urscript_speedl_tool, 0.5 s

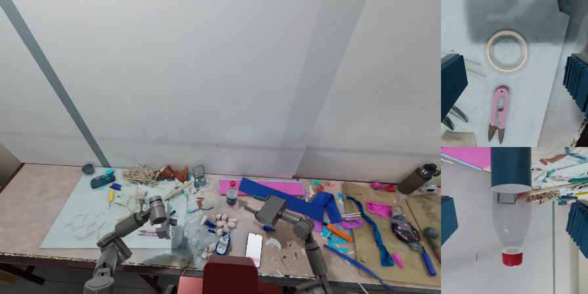R 155 1043 566, -72 40 57, -63 -4 -77, 74. L -262 1105 450, 0 100 1, 10 2 -99, 66. Camera 1205, 0 74 67, 100 0 0

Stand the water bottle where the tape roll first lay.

speedl(in_tool([-0.006, 0.000, 0.054, 0.03, -0.03, -0.06]), a=5) # right
rq_move(0) # right
speedl(in_tool([0.000, 0.000, 0.000, 0.00, 0.00, 0.00]), a=5) # left
rq_move(28) # left
